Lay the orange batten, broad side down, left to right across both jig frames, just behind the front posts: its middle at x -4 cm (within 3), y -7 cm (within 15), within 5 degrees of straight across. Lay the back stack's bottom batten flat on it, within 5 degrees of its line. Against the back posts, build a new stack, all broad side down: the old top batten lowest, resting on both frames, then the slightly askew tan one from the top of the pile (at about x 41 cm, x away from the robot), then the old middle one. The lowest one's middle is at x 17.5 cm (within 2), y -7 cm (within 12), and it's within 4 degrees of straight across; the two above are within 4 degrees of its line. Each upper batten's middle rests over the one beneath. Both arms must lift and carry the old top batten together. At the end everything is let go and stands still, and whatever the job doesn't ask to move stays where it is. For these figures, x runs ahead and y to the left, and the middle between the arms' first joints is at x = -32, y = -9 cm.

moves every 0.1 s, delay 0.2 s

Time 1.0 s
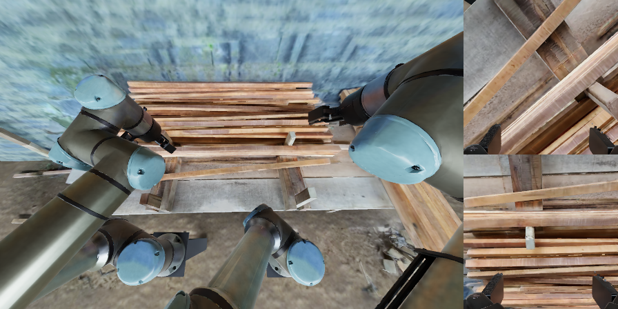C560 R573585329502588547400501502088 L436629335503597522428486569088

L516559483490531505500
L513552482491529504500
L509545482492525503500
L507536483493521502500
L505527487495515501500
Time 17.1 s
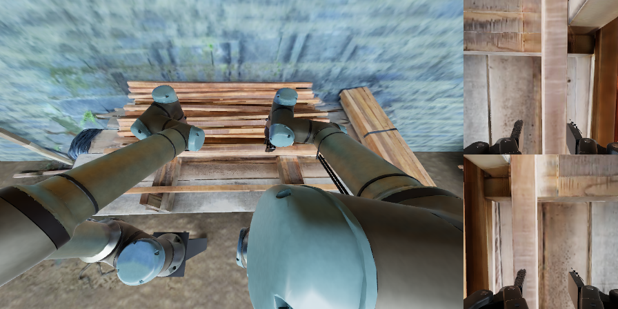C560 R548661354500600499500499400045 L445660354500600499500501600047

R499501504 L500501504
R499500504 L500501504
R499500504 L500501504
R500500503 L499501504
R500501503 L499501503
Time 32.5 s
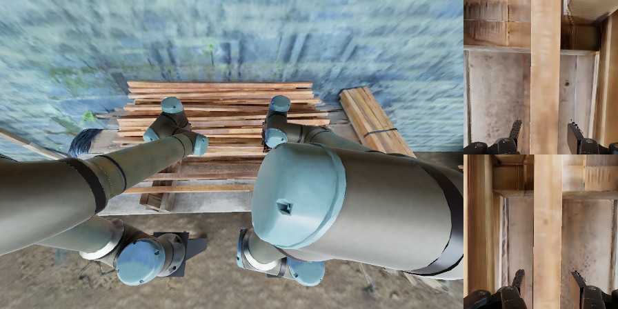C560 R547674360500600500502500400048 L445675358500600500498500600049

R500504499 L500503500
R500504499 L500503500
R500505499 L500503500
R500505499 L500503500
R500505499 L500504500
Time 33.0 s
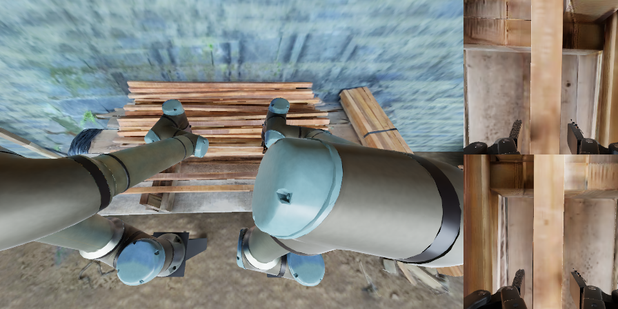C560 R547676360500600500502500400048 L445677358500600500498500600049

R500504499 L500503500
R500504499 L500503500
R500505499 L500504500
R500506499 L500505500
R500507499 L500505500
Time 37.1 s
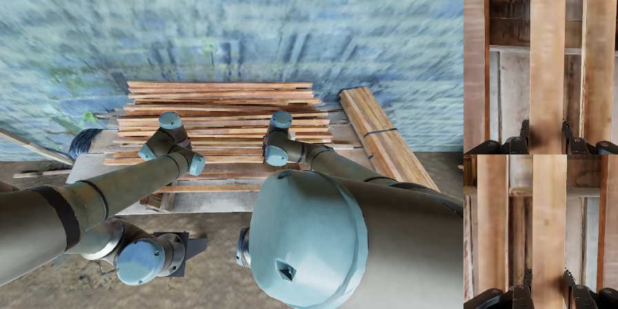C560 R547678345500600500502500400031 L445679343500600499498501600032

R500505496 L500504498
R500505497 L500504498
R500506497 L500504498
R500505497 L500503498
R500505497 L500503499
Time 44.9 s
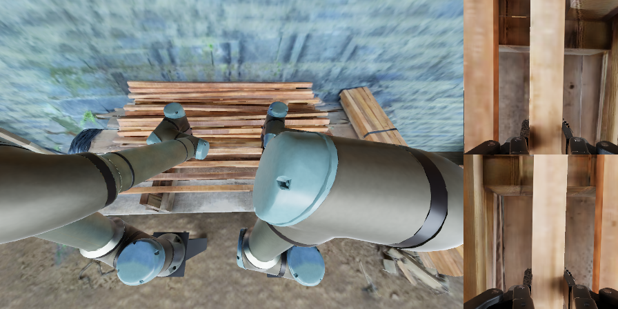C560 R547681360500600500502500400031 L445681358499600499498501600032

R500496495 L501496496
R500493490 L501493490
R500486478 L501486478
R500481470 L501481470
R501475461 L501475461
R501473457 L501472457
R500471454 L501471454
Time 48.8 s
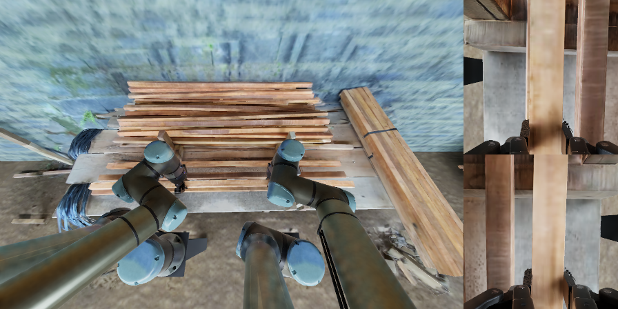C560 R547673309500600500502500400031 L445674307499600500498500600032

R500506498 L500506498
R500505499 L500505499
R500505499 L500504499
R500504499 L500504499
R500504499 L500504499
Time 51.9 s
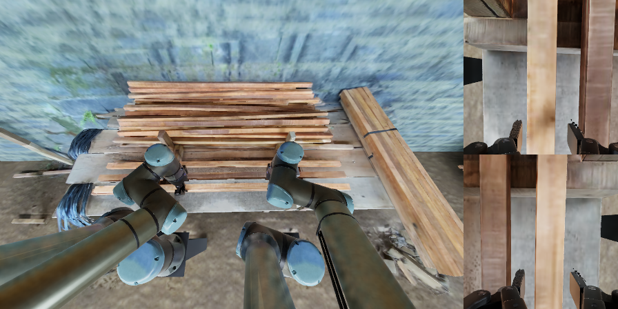C560 R547674310500600500502500400048 L445674308500600500498500600049

R499479533 L499479534
R499484525 L499484525
R500493511 L499493511
R500497505 L499496505
hold
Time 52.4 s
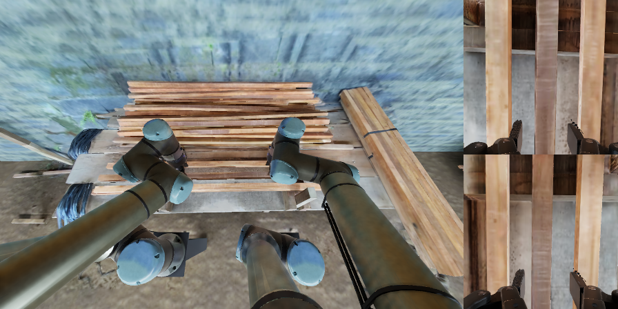C560 R547663324500600500502500400048 L445664322500600500498500600049

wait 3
R500505499 L500504500
R500509499 L500509500
R500514499 L500514500
R500514500 L500515500
R500515500 L500515499
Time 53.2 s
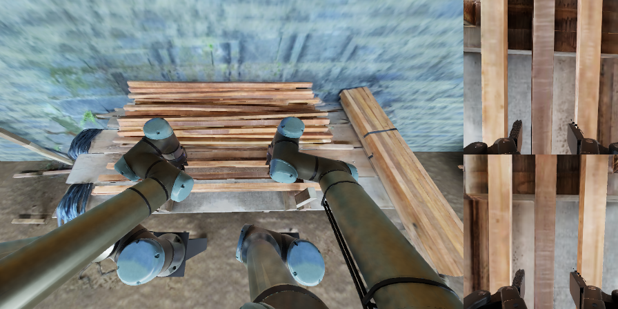C560 R547665324500600500502500400048 L445665323500600501498499600049

R500515500 L500515499
R500515500 L500515499
R500515500 L500516500
R500515500 L500515499
R500516499 L500515499
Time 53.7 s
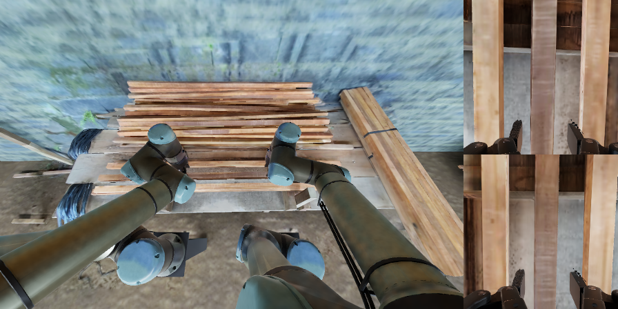C560 R547672325500600500502500400048 L445672323500600501498499600049

R500515499 L500515499
R500515500 L500516499
R500509500 L500510499
R500509500 L500509499
R500509500 L500509500
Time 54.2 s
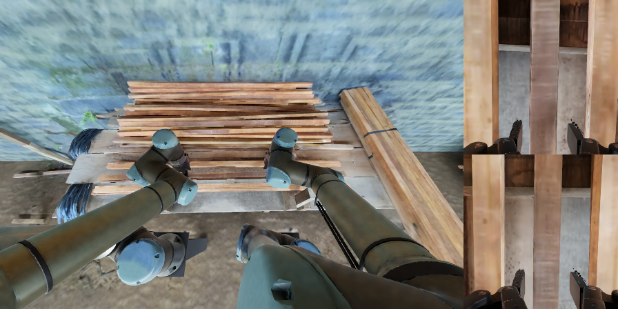C560 R547678325500600500502500400048 L445678323500600501498499600049

R500508500 L500509500
R500505499 L500505499
R500503499 L499503499
R500504500 L499504499
R500503500 L500504500
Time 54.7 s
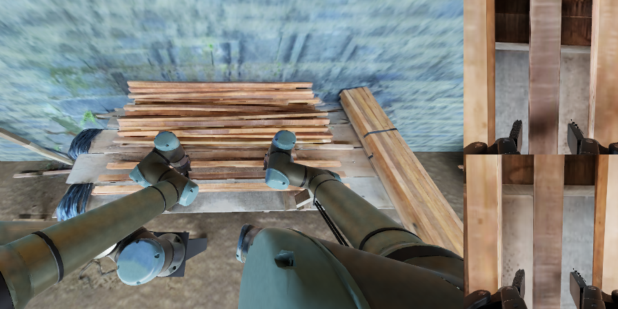C560 R547681324500600500502500400048 L445681323500600501498499600049

R500503500 L500504499
R500503500 L500504499
R500504500 L500504499
R500504500 L500504499
R500504499 L500504499
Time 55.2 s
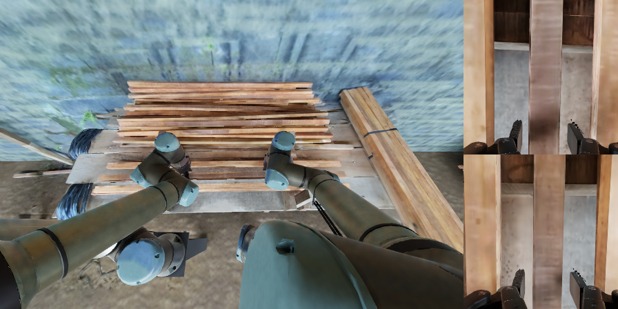C560 R547683325500600500502500400048 L445683323500600501498499600049

R500505499 L500505499
R500505499 L500506500
R500506500 L500506499
R500503500500500500494 L500504499499500500493
R500501500500500500494 L499501499499500500493
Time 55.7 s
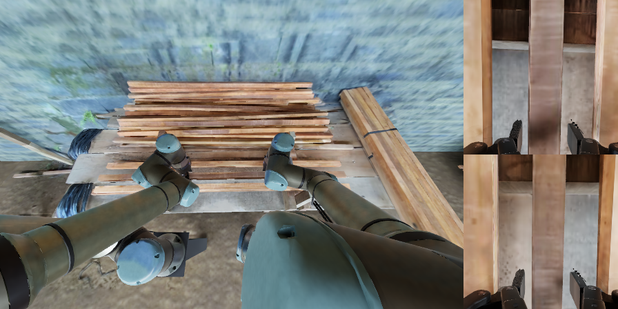C560 R547685324500600500502500400048 L445685323500600501498499600049

R500498500500500500460 L500499500500500500460
R500498500500500500460 L500498500500500500460
R500497500500500500460 L501497500500500500460
R500497500500500500469 L500497500500500500468
R500494500500500500469 L500494500500500499468
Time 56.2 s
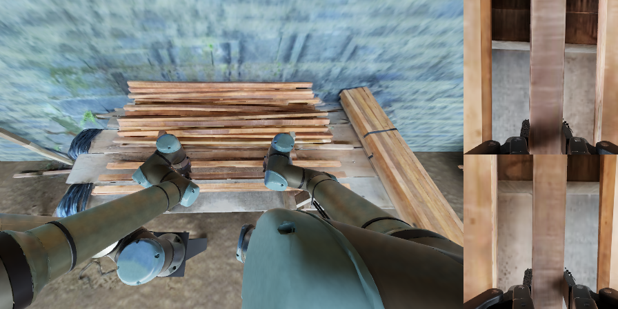C560 R547685324500600500502500400031 L445685323500600500498500600032

R500491500500500500469 L500491499500500499468
R501489500 L501489499
R501488500 L501488499
R501492500 L501492500
R500495501 L500496500
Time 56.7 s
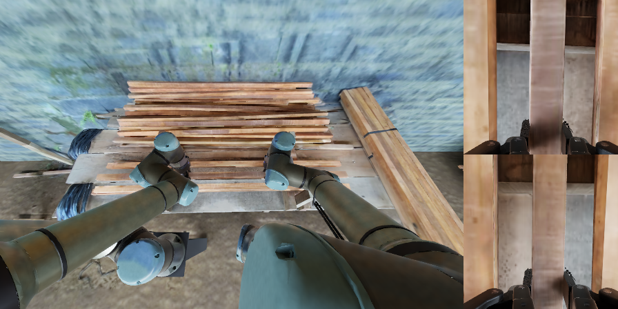C560 R547682324500600499502499400031 L445682322500600499498501600032

hold
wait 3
R500495506 L500496506
R500492512 L500492512
R500483525 L500483526
R500478534 L500477535
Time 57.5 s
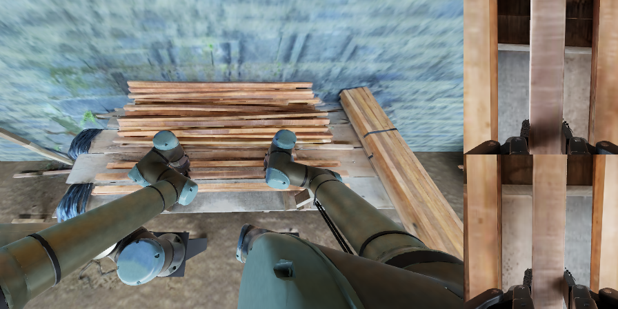C560 R547680325500600500502500400031 L445680323500600500498500600032

R500474538 L500474539
R499477535 L499476536
R499484526 L499483527
R499489519 L499488520
R500496509 L500495510
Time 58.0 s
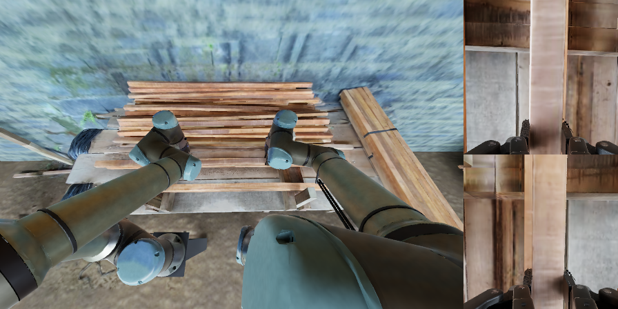C560 R548670340500600500502500400031 L445670338500600500498500600032

R500498510 L500497511
R500500511 L500499512
R499502514 L500501516
R499504514 L499504515
R499508513 L500507514
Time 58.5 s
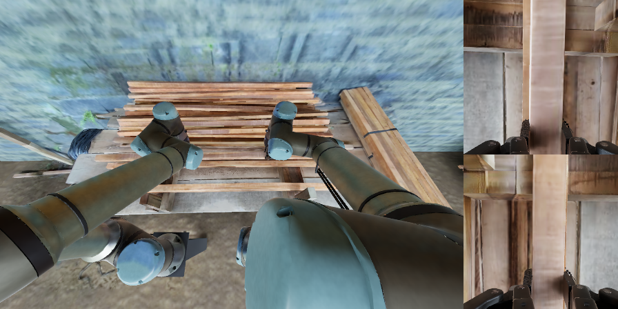C560 R548667346500600500502500400031 L445668344500600500498500600032

R500509513 L500508514
R500510512 L500509513
R500510512 L500509514
R500510512 L500509513
R500510512 L500509513
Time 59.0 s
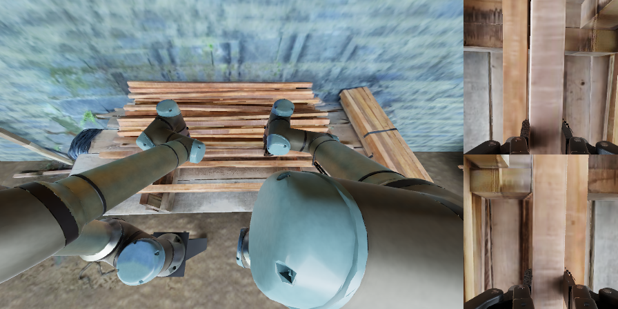C560 R548671352500600500502500400031 L445671350500600499498501600032

R499506508 L500506508
R500506506 L500506507
R500507506 L500506507
R500508507 L500507508
R500508505 L500507506
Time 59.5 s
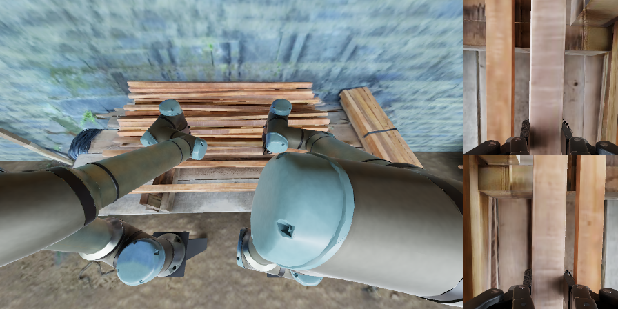C560 R548674356500600500502500400031 L445675355500600499498501600032

R500508504 L500507505
R500509503 L500508504
R499507503 L500507504
R500507502 L500506503
R500506501 L500505502
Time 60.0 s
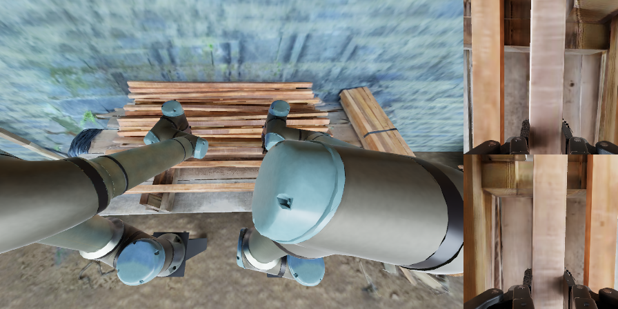C560 R548678358500600500502500400031 L445678357500600499498501600032

R500506501 L500505501
R500506500 L500505501
R500506499 L500505500
R500506499 L500505500
R499505499 L500504500
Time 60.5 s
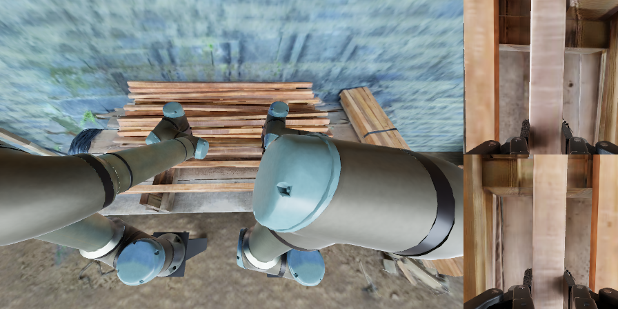C560 R548680359500600500502500400031 L445680358500600500498500600032

R499505499 L500504500
R499504499 L500503500
R500504499 L500504500
R500504499 L500503500
R500504498 L500504500
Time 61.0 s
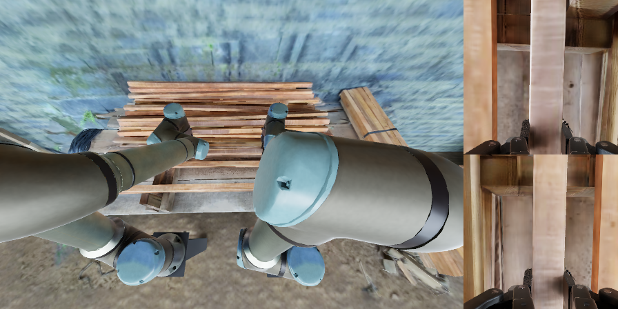C560 R548681359500600500502500400031 L445682358500600500498500600032

R500505498 L500503499
R500505499 L500504499
R500505499 L500503499
R500504499 L500503500
R500504499 L500503500
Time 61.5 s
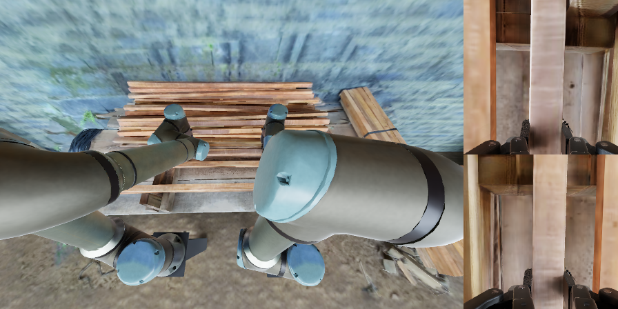C560 R548683359500600500502500400031 L445683358500600500498500600032

R500504499 L500504500
R500503499 L500503500
R500502498
hold
hold
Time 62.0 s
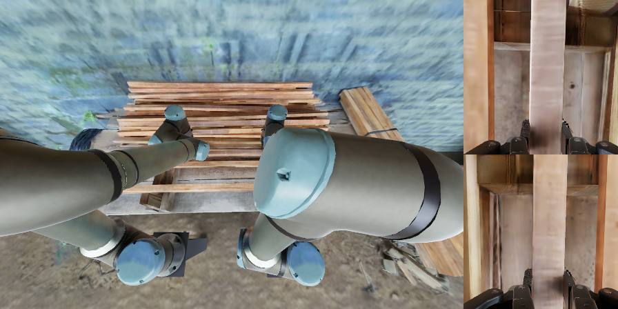C560 R548684359500600500502500400031 L445684358500600500498500600032

hold
hold
R500500500500501500517 L500499500501501500517
R500500500500501500517 L500499500501501500517
R500499500500501500517 L500498500500501500517
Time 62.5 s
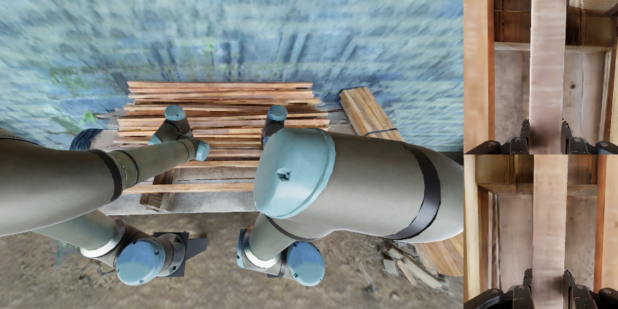C560 R548684359500600500502500400031 L445684358500600500498500600032

R500498500500500500511 L500499499500500500511
R500491500 L500491500
R500483501 L500484500
R500472516499500500500 L500473513498500500500
R500467529498500500500 L500469526497500500500
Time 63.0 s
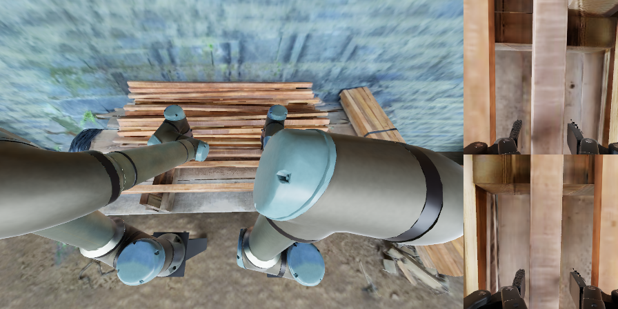C560 R547683358500600499501499400048 L445683358500600500499500600049

R499464545496499500500 L499466541495499500500
R499466548495499500500 L499469545494499500500
R499466553494499499500 L499469549494499500500
R499466552494500499500 L500469548494500500500
R499468550495500499500 L499471545495500500500
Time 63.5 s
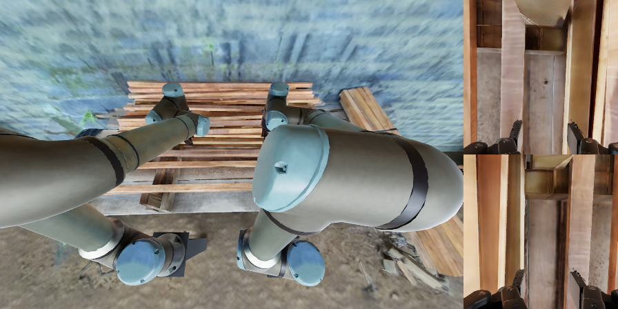C560 R548668374500600494503494400048 L445668372500600494497506600049

R499470546495500500500 L499473542495499500500
R499480533497499500500 L499482530496499500500
R499486522498500500500 L500488520
R500493512 L500494510
R500493514498500500500 L500494511499500500500
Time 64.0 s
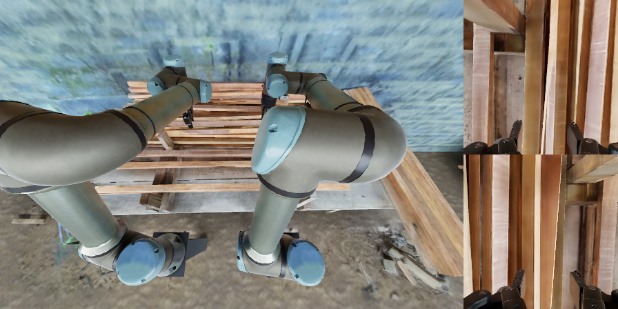C560 R548655394500599486503486401048 L445657390500599486496514599049

R500495514 L500495513498500500500
R499496517 L500497515
R499497516499500499500 L499498515498500499500
R499500517498500499500 L499500514
R500501517 L499501515498500500500
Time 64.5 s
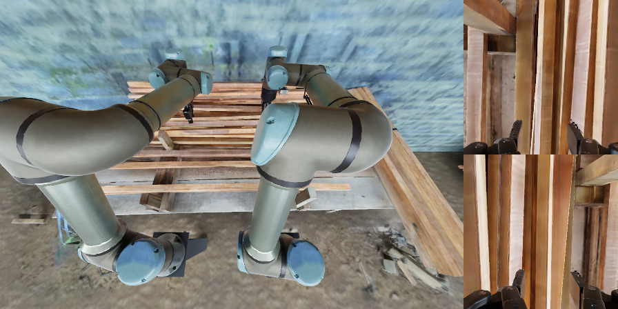C560 R548653400500599484504484401048 L445654396500599484496516599049

R500503517498500500500 L500503515498500500500
R499503516 L500504515
R499504516498500500500 L499504515498500500500
R499504516 L500504514
R500504517498500500500 L499504515497500500500
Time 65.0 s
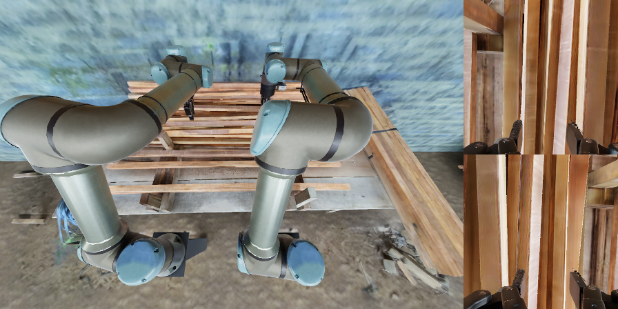C560 R548654407501598481504481402048 L445655403501598481496519598049

R499503516 L499504514
R500502511 L499503510
R499502509499500500500 L500502508
R500502509 L500502508499500500500
R500502511 L500502510
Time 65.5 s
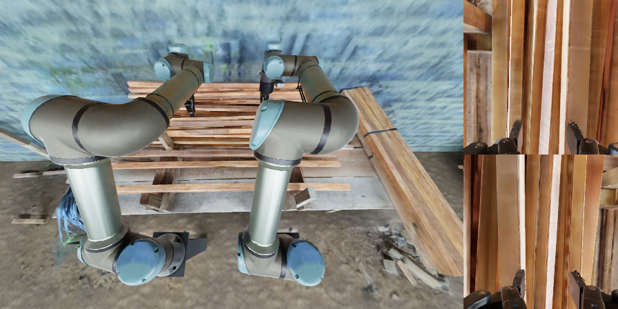C560 R548656413501598479504479402048 L445657409501598479496521598049

R499502510499500499500 L500503509498500500500
R499502509 L500503508
R499502509 L500503507
R500502508499500500500 L499502506
R500502508 L499502506499500500500
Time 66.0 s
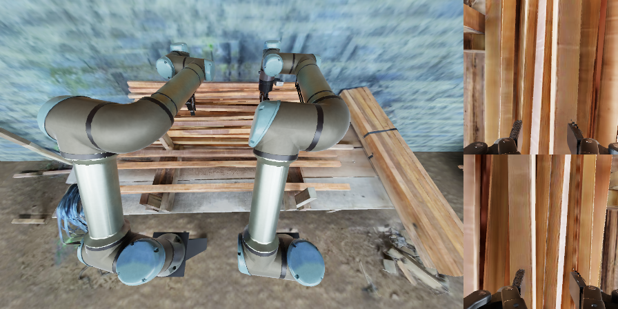C560 R548657417501597477505477403048 L445657413501597477495523597049

R499501507 L499502506
R499501506 L500502505
R499501506 L500501504
R500501505 L500501504499500500500
R499501505499500500500 L500501504
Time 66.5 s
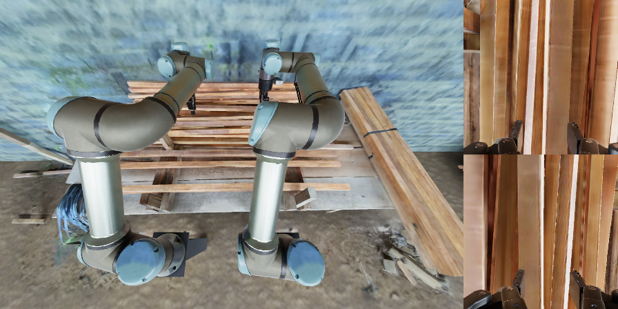C560 R548657420501597476505476403048 L445658415501597476495524597049

R499501504 L500502503
R499501504 L500502503
R500500503 L500501503
R500500503 L500501503
R499500503 L500501502
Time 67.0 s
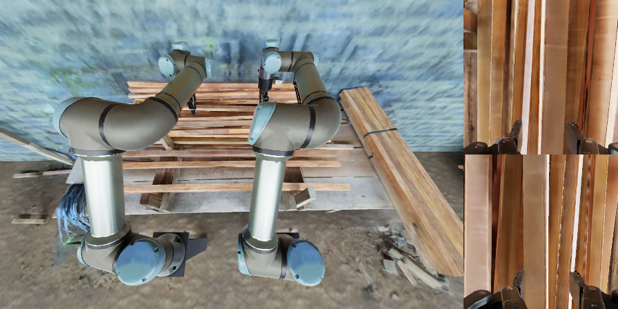C560 R548658422501597475505475403048 L445658417501597475495525597049

R499501503 L500501502499500499500
R499501504 L500501502
R500501504 L499501503
R500500504 L499502502
R500500503 L499501503
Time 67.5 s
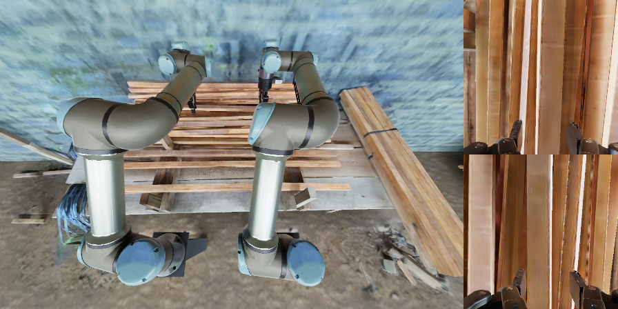C560 R548658423501597475505475403048 L445659418502597475495525597049

R500500503499500500500 L500501502
R499501503 L500501503
R499500503
hold
hold
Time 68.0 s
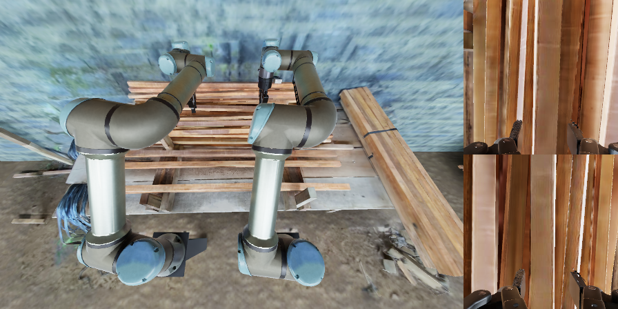C560 R548658424501596474505474404048 L445659419502597475495525597049

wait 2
R500505500498500500500 L500505499497500500500
R500510499497500500500 L500510499496500500500
R500514498495500499500 L500514499495500500500
R500514497496500499500 L500514498496500500500
R500514497496500499500 L500514498496500500500
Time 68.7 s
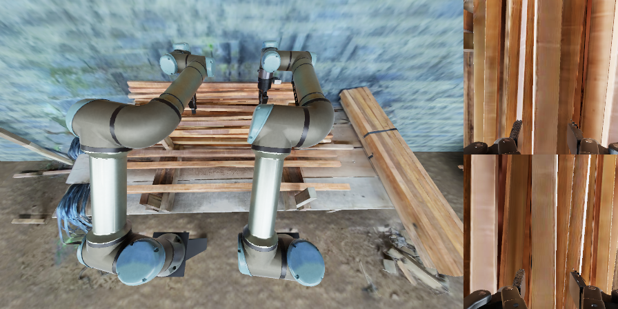C560 R548661424501596471505471404048 L445661419501596471495529596049

R500514496 L501514497
R500510497 L501509498
R500509497 L501509497
R500506498 L501507497
R500506498 L501506497
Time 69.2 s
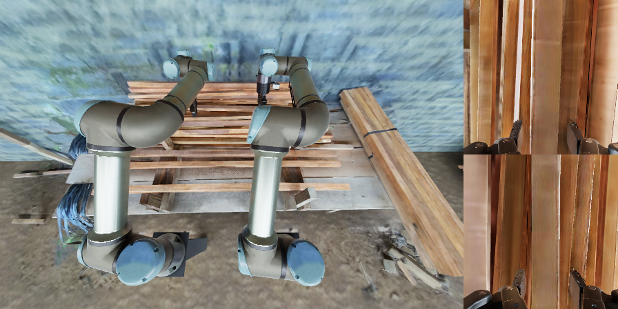C560 R547667423502594467505467406048 L445667418501594467495533594049

R501502499 L501502498
R501501499 L501501499
R501501499 L501501499
R501502499 L501501499
R501501499 L501501499
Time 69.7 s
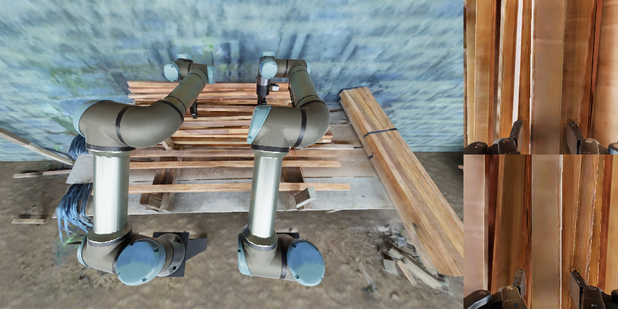C560 R547669422502594467505467406048 L445670417501594467495533594049

R501501499 L502501499
R500501499 L502501499
R501502499 L502501499
R501502498 L501501499
R501501498 L501501499
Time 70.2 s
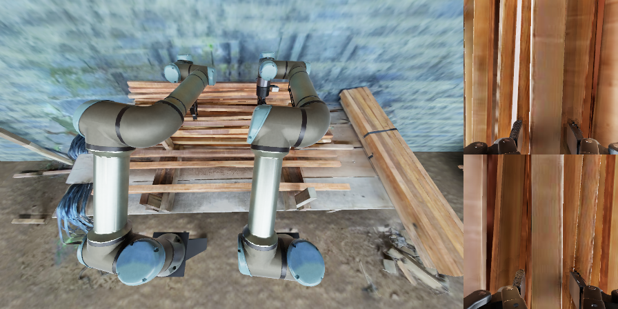C560 R547671422502594467505467406048 L445671416501594467495533594049

R501501499 L501501499
R501501499 L501501499
R501500500500500500494 L501499500500500500493
R501499500500500500494 L501498500500500500493
R501497501500500500460 L501496501500500500460
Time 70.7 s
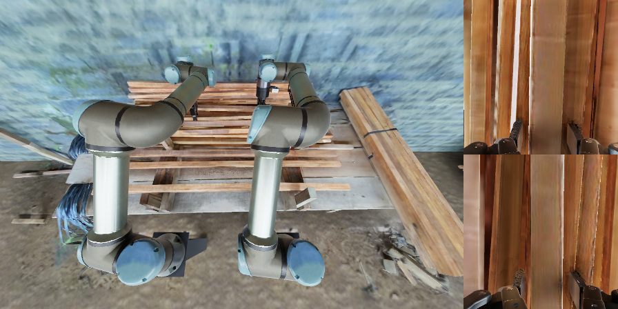C560 R547672421502594467505467406048 L445673416501594467495533594049

R500499500500500500460 L501498500500500500460
R500498501500500500460 L501497501500500500460
R500497501500500500468 L501497501500500500468
R500494502500500500468 L501494502500500500468
R500492501500500500468 L501492502500500500468
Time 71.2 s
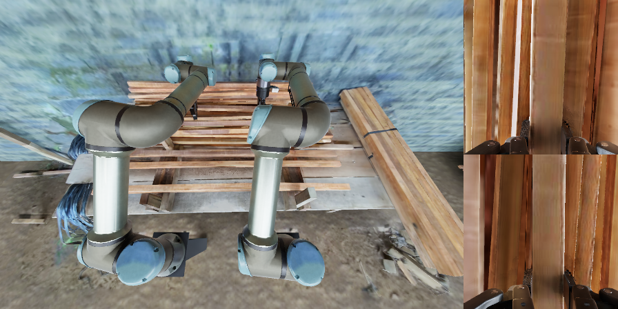C560 R547671421502594467505467406032 L445672416501594467495533594032

R500490502 L501490503
R500489502 L501489502
R500491502 L501493502
R500497501 L500496501
hold
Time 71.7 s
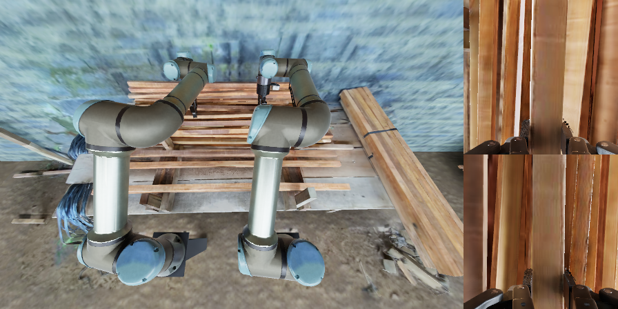C560 R548667422502594467505467406032 L445668417501594467495533594032

hold
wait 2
R500495494501501501490 L501496494502500500490
R500491487502501501490 L501492489503500500490
R500482473505501501490 L501482475505501500490
R500475464508501500490 L501474468507501500490
